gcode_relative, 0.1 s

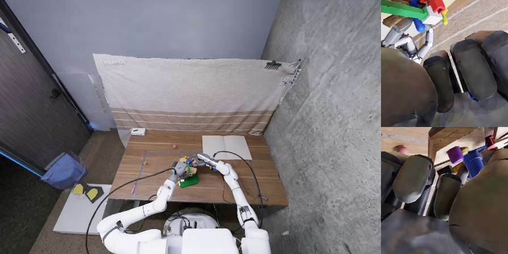R 585 44 197, -19 88 -43, -98 -21 0, 26, tips -13 -149 235, -10 -178 234, 4 -138 136, 28 -137 128, 36 -151 114. L 498 77 265, 39 -22 -90, 92 3 39, 91, tips -68 119 222, -69 224 220, -24 140 124, -1 144 121, 16 150 113. Camera -42 73 1317, 67 -2 -74, -2 -100 1

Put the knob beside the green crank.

T1 G91 G1 X0.1 Y0.2 Z0.4 A0.0 B0.0 C0.0 S28.1
T2 G91 G1 X0.0 Y0.0 Z0.0 A0.0 B0.0 C0.0 S93.6
